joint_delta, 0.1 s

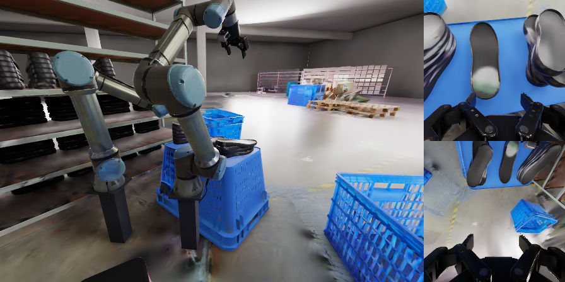R joints -110 -59 -79 -89 90 17, 254 -461 1052, 65 -23 -72, 52 83 20, 88. L joints -135 -84 -123 -40 90 -181, 259 -228 586, 28 -29 -92, -69 -73 2, 87. Camera -783 -431 920, 94 10 -32, 10 -99 -1

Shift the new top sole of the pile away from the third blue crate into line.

R500500500500500500501 L446459600403490549501
